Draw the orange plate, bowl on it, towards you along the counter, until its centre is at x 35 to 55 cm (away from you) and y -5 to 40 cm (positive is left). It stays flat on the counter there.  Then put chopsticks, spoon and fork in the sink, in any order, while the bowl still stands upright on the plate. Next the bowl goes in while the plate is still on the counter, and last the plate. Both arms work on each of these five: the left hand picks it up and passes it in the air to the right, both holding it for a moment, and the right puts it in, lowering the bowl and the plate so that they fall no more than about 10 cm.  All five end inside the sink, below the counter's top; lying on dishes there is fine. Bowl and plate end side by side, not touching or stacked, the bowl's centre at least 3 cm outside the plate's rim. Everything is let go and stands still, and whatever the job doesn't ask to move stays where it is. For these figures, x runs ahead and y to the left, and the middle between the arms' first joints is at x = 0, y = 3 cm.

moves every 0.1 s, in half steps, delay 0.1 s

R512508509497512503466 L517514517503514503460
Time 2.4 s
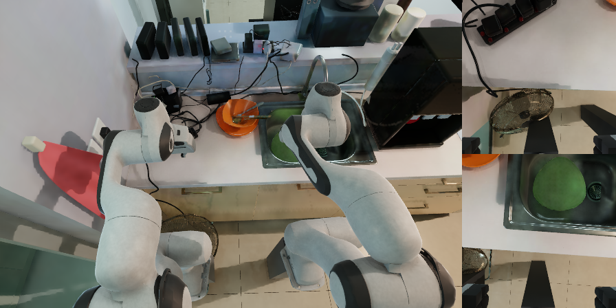C560 R565697371501600503600499509079e575637250 L439699358499600499600501507079e450637239

R523518519492522504466 L532528533506528507460
R546536538484544509482 L566556563511554510467
R566552558478560513500 L594584586512572515488
R577564575473572516507 L609604602512586519507
R581570586470576517500 L615614611511592523500
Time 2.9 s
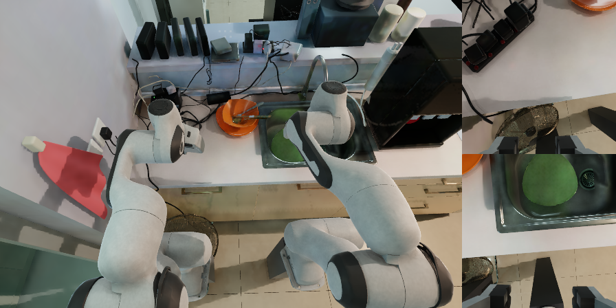C560 R571701373498600498599502489046e574635255 L448703367496599510598505483026e449635244

R581572592468576516500 L613616614512594526500
R579570591468578518500 L610614617512594526500
R577568590470578517500 L610612617513594524500
R578566589470578517500 L612608618513594524500
R573560580473570516500 L613606621513594524500
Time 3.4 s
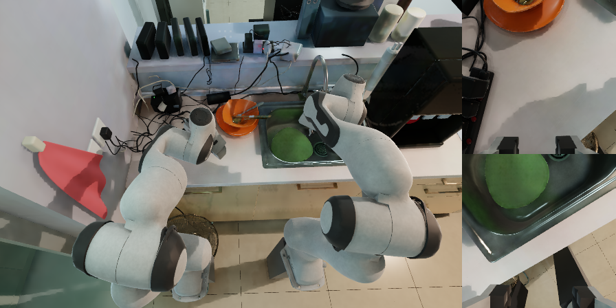C560 R585712386484598486582505443046e573628279 L469722386492596526571524433026e448629267

R565556573475564514500 L616604624513594522500
R552546560479552511500 L619606627513594522500
R541536549481542510500 L621610628513594522500
R527524536486530508500 L608608619512582519500
R518514526488522508500 L595604607511570517500
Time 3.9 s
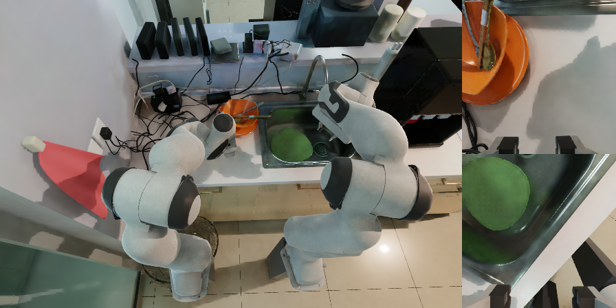C560 R596721397472594482557502418046e577628298 L490738406498592540518540410026e453630296

R512508515492514505500 L565596588507548511500
R505504508493510506500 L541586573504530508500
R502502505494506504500 L520568554502516505500
R501502503496506505500 L509550540502510505500
R503502503496504505500 L506532525503506503500
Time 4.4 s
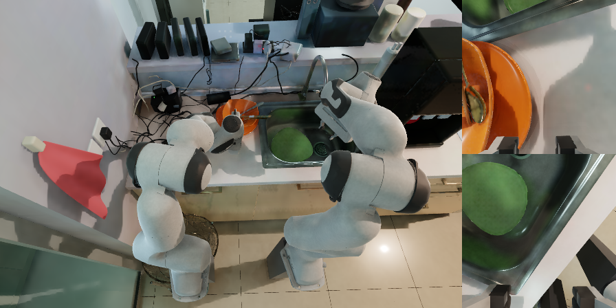C560 R598722399470594482552500414046e578629302 L500753418504590543494543410026e458639318

R503504503496504505500 L505518515
R503504503496504505500 L505512510
R503504503496504505500 L504510508
R501504503496504505500 L504510506
R501504503496504505500 L504510506
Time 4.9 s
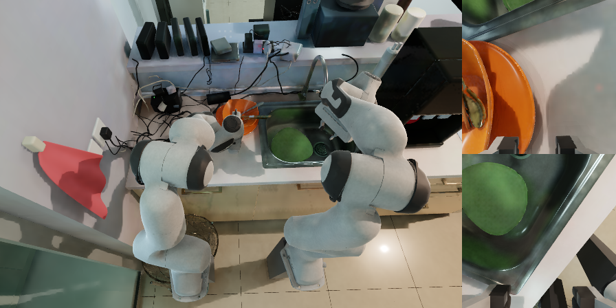C560 R597722399469593482551500414046e578629302 L500754420505590543492544410026e458640320

R503504503 L504512506
R503504503 L502512505
R503504503 L502512505
R503504503 L502512505
R501504503 L502512505
